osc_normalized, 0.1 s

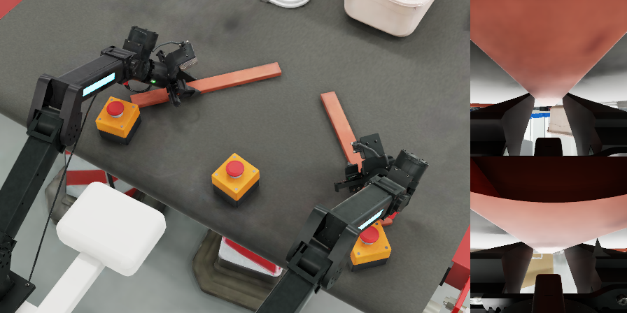R 654 -215 7, 56 63 -54, -74 67 0, 36. L 654 223 13, 57 -52 -63, 68 73 2, 35. Camera -297 -466 1350, 50 30 -81, 52 -86 0

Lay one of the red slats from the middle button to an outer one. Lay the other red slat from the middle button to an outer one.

[0.000, 0.000, 0.000, 0.007, 0.006, -0.004, 0.50, -0.001, -0.001, -0.002, 0.000, 0.000, 0.000, 0.51]
